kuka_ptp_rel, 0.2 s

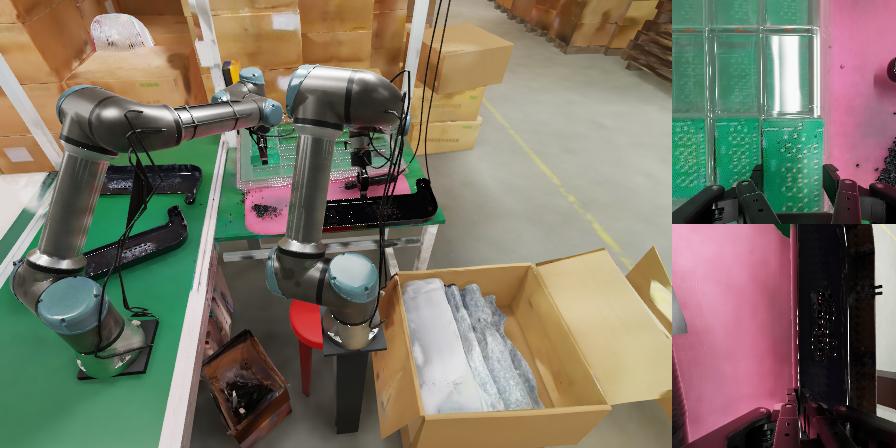R joints 69 -55 90 -89 -103 -107, 482 -419 817, -62 0 -78, -78 0 62, 7. L joints 51 -49 65 -107 -90 -133, 669 -72 893, 0 0 -100, -100 -7 0, 59. Camera -503 -207 1670, 71 -8 -70, -11 -99 0

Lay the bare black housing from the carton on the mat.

R: PTP_REL {A1 0.02, A2 0.08, A3 0.02, A4 -0.08, A5 0.00, A6 0.01}
R: GRIP(21.6)
L: GRIP(19.0)
